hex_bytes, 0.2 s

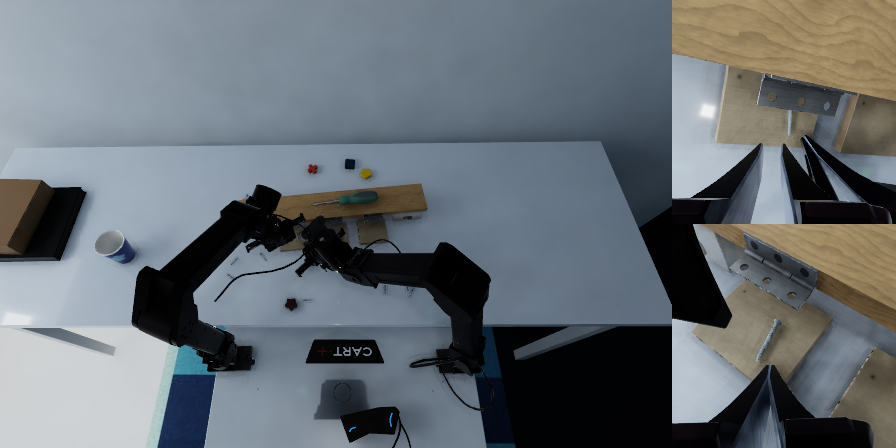R -93 912 440, -58 59 56, 70 1 72, 1. L -141 879 440, 30 92 23, 87 -37 32, 12. Camera 933, -1 87 49, 100 1 0

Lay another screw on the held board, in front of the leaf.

800800800800800800FA67E56E67A58AF86C71ADC0
